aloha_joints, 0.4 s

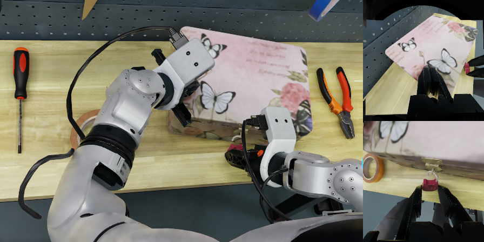R joints -21 -30 38 -3 72 31 -30, 234 -59 35, 48 32 -82, 12 -95 -30, 30. L joints -42 25 -27 22 -9 19 -38, 339 21 91, 44 -69 -57, -85 -52 -2, 0. Camera -5 202 698, 40 -22 -89, -7 -97 21
[-0.733, 0.440, -0.465, 0.379, -0.161, 0.324, -0.666, 0.00, -0.365, -0.521, 0.664, -0.052, 1.258, 0.540, -0.528, 0.37]

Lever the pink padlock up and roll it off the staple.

[-0.722, 0.445, -0.473, 0.392, -0.159, 0.345, -0.669, 0.00, -0.239, -0.482, 0.594, -0.027, 1.275, 0.372, -0.370, 0.00]
